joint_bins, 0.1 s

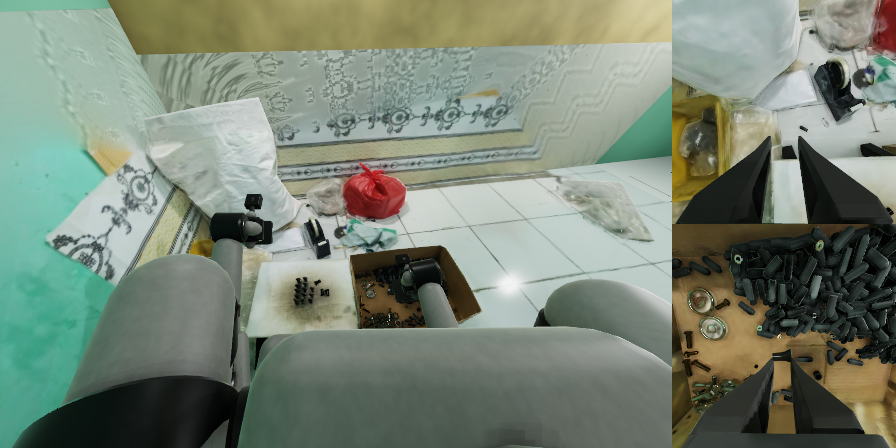R joints 27 7 -9 -127 -22 85 -16, 384 -170 57, 25 1 -97, 10 -99 2, 19. L joints 12 17 12 -132 13 80 -5, 515 285 218, 62 2 -79, 2 -100 -1, 30. Torso joints 13. Base. Camera 65 59 732, 69 -1 -72, -1 -100 0

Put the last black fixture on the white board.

128 128 128 128 128 128 128 0 128 128 128 128 128 128 128 83 128 128 128 128
